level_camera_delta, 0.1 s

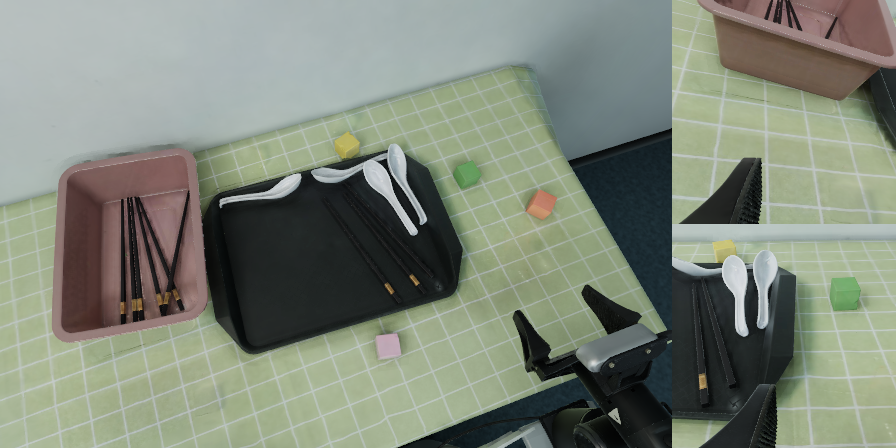R 303 615 130, -30 33 89, 94 -3 33, 100. L -240 616 -70, -17 38 91, 93 -25 28, 100. Camera 758, 0 92 39, 100 0 0

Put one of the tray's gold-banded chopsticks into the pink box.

R494496502493498500460
